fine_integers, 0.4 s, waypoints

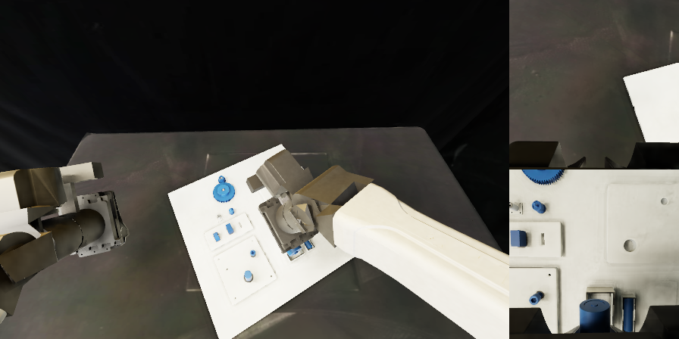R 302 -54 69, 24 12 -96, 43 -90 -1, 30. L 329 300 113, 57 9 -82, 15 -99 0, 21. Camera 173 26 553, 56 -3 -83, -7 -100 -1
30161,-5448,6912,-29719,-6632,-4011,2976,32909,29958,11264,-29396,-2208,-9350,2146

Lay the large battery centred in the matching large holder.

30217,-5950,6138,-29924,-6578,-3805,0,32908,29957,11260,-29401,-2201,-9321,2186
